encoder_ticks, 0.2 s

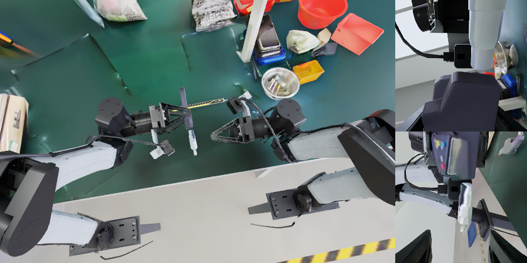R joints 21 88 15 73 -69 74, 201 -66 162, 0 100 0, 28 0 -96, 50. L joints -27 95 35 58 60 106, 266 9 186, 5 -100 -2, 23 3 -97, 49. Camera -4 5 700, 39 -4 -92, -16 -99 -3
2283,3051,2223,2878,1260,2887,50,1738,3131,2441,2707,2731,3254,49

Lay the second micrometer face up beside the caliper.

2283,3050,2223,2877,1260,2887,50,1732,3123,2443,2711,2735,3255,7
